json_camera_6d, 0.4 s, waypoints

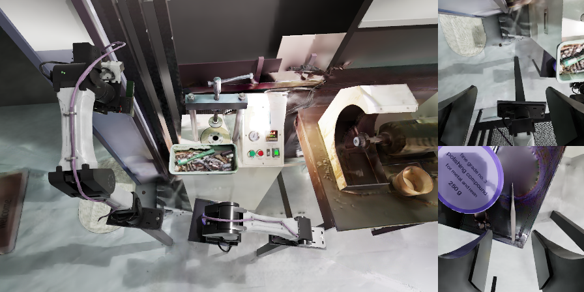R 30 407 1170, -13 -5 99, 98 -16 12, 50. L -334 -115 782, 2 3 100, 100 8 -2, 87. Camera 936, 2 -48 -88
{"right": {"position": [0.030, 0.407, 1.170], "rotation": [-0.154, -0.986, -0.068, 0.980, -0.161, 0.119], "gripper": 0.050}, "left": {"position": [-0.334, -0.115, 0.782], "rotation": [0.084, -0.996, 0.028, 0.996, 0.083, -0.020], "gripper": 0.087}}

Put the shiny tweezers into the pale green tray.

{"right": {"position": [0.030, 0.444, 1.232], "rotation": [-0.154, -0.982, -0.111, 0.978, -0.167, 0.126], "gripper": 0.050}, "left": {"position": [-0.334, -0.115, 0.782], "rotation": [0.084, -0.996, 0.028, 0.996, 0.083, -0.020], "gripper": 0.087}}
